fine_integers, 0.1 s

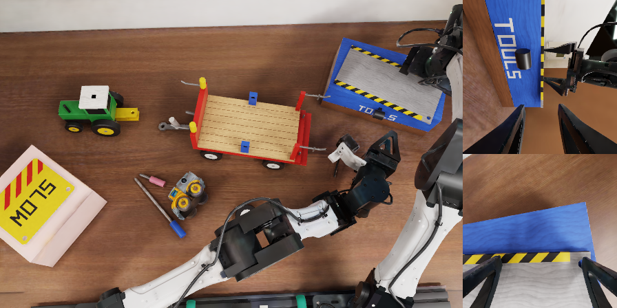R 511 -457 112, 36 -21 -91, -53 -85 -2, 85. L 356 -346 95, 85 -53 -1, 1 0 100, 36. Camera 23 28 898, 36 -2 -93, -4 -100 0
51061,-45717,11216,28529,-8263,6357,8532,35576,-34593,9485,14257,7933,7802,3622

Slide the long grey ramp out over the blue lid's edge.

49299,-44762,10575,28668,-8511,5417,8500,35575,-34586,9692,14223,7930,7786,3619
